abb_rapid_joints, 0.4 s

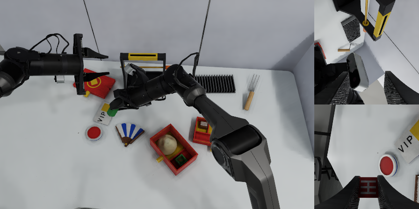R joints 29 138 -114 60 61 -20, 396 110 136, -11 83 -55, 32 -50 -81, 20. L joints 1 110 -86 -69 58 -38, 471 139 242, 40 -78 -47, 81 6 58, 39. Camera 11 -37 827, 50 2 -87, 5 -100 0
T_ROB_R: MoveAbsJ [29.3,137.7,-114.2,59.6,61.2,-20.2], vmax, fine, tool0;
T_ROB_R: g_MoveTo 19.7;
T_ROB_L: MoveAbsJ [0.5,110.0,-85.6,-69.3,58.0,-38.3], vmax, fine, tool0;
T_ROB_L: g_MoveTo 39.4;

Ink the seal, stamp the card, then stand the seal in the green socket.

T_ROB_R: MoveAbsJ [25.3,139.5,-118.2,65.9,65.0,-3.7], vmax, fine, tool0;
T_ROB_R: g_MoveTo 0.0;
T_ROB_L: MoveAbsJ [0.5,110.0,-85.6,-69.3,58.0,-38.2], vmax, fine, tool0;
T_ROB_L: g_MoveTo 40.0;
